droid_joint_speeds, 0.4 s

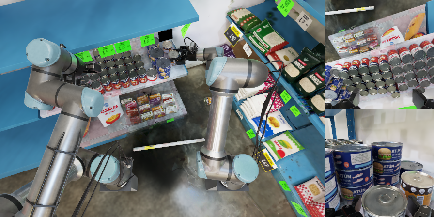R joints 83 -42 92 -163 -20 114, 737 -7 622, 25 92 -31, 97 -26 0, 80. L joints 73 -127 112 -102 -82 -16, 367 375 932, 47 1 -88, -3 100 0, 88. Camera -148 40 1589, 45 1 -89, 0 -100 -2

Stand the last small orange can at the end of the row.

[-0.27, -0.39, 0.08, 1.11, 0.06, -0.84, 0.00, 0.00, 0.00, 0.00, 0.00, 0.00, 0.00, 0.00]
